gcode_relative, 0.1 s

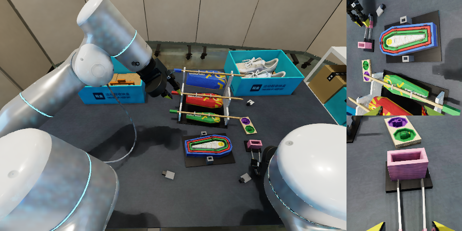R 403 -358 40, 61 -11 -79, -18 -98 -1, 47. L 607 15 278, 0 -57 -82, 0 82 -57, 40. Camera 141 35 736, 61 -2 -79, -3 -100 0

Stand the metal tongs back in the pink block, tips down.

T1 G91 G1 X-1.2 Y0.3 Z-1.5 A-0.4 B-0.3 C0.2 S48.0
T2 G91 G1 X0.0 Y0.0 Z0.0 A0.0 B0.0 C0.0 S40.5
